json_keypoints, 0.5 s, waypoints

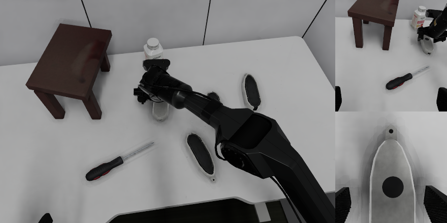R 486 4 36, 43 -7 -90, -15 -99 0, 76. L 108 267 263, 86 -18 -48, -14 -98 11, 100. Camera 29 29 693, 52 -6 -86, -11 -99 0
{"right": {"points": [434.3, 11.7, 143.8, 492.7, 50.9, 35.5, 478.3, -43.6, 35.7]}, "left": {"points": [5.2, 288.7, 320.5, 99.9, 208.2, 269.9, 117.1, 326.4, 256.6]}}

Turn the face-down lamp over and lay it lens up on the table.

{"right": {"points": [439.9, 7.8, 131.8, 498.6, 43.9, 23.5, 483.5, -45.9, 23.6]}}
